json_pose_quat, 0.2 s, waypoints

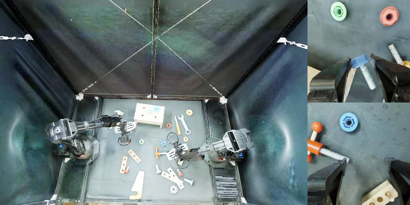R 8 -150 40, 34 22 -91, 48 -88 -4, 59. L 131 141 68, -3 -30 -95, -17 94 -30, 32. Camera -209 10 1240, 44 -2 -90, 1 -100 3
{"right": {"position": [0.008, -0.150, 0.040], "rotation": [0.069, -0.949, -0.236, -0.197], "gripper": 0.059}, "left": {"position": [0.131, 0.141, 0.068], "rotation": [0.027, 0.080, -0.985, 0.153], "gripper": 0.032}}

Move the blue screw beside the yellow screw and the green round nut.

{"right": {"rotation": [0.069, -0.949, -0.237, -0.197]}, "left": {"position": [0.127, 0.131, 0.053], "rotation": [0.042, 0.080, -0.989, 0.114], "gripper": 0.026}}
